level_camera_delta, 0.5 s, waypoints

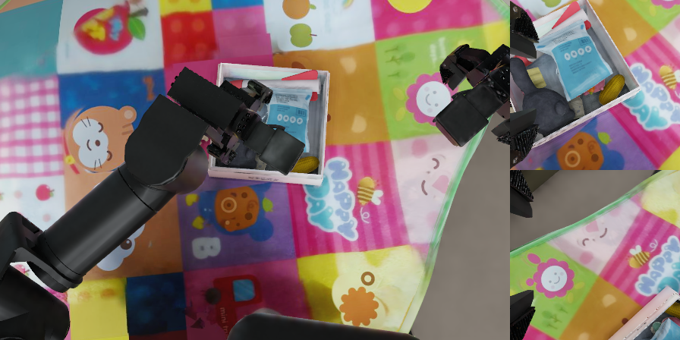R 331 939 303, 1 100 2, -65 -1 76, 82. L -12 1003 298, 19 97 16, -53 24 -81, 60. Camera 1133, 0 98 22, 100 0 0

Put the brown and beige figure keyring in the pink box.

R500500500500500500500 L449514493480428469479
